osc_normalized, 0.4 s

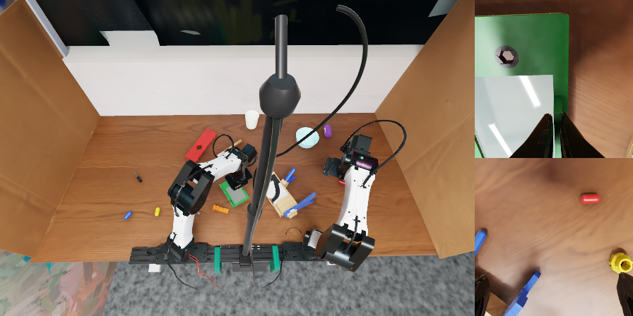R 243 -364 220, 38 -17 -91, -42 -91 0, 84. L 286 12 48, 4 -9 -100, 49 -86 10, 4. Camera -184 42 995, 55 -2 -84, -2 -100 1

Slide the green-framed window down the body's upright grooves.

[0.000, 0.000, 0.000, 0.000, 0.000, 0.000, -0.86, -0.254, -0.390, -0.066, -0.054, -0.011, -0.125, 1.00]
